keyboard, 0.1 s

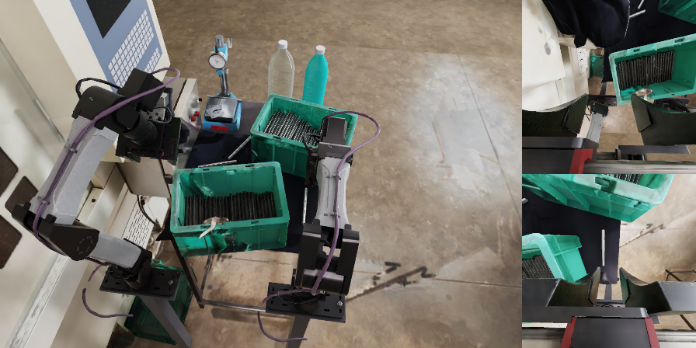R 165 796 593, 5 84 54, 99 2 -12, 40. L -257 656 562, 4 88 47, 99 1 -10, 87. Camera 956, 0 79 62, 100 0 0

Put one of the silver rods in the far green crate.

R> a3 f14 w1 x1
